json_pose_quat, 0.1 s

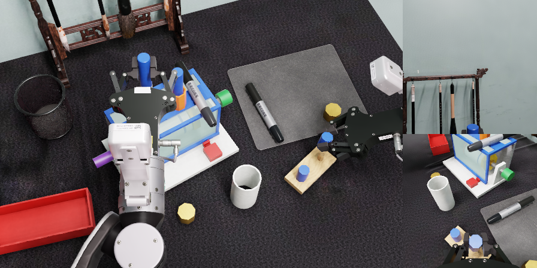R 438 -261 85, 28 81 -52, 93 -36 -7, 18. L 546 13 263, 95 -27 16, -27 -96 -1, 17. Camera 119 59 840, 46 -14 -88, -29 -96 0
{"right": {"position": [0.438, -0.261, 0.085], "rotation": [0.300, -0.729, -0.480, -0.386], "gripper": 0.018}, "left": {"position": [0.546, 0.013, 0.263], "rotation": [0.098, 0.641, -0.092, 0.756], "gripper": 0.017}}

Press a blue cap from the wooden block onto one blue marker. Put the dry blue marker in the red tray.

{"right": {"position": [0.439, -0.244, 0.094], "rotation": [0.362, -0.748, -0.387, -0.399], "gripper": 0.000}, "left": {"position": [0.544, 0.015, 0.296], "rotation": [0.109, 0.639, -0.079, 0.757], "gripper": 0.000}}
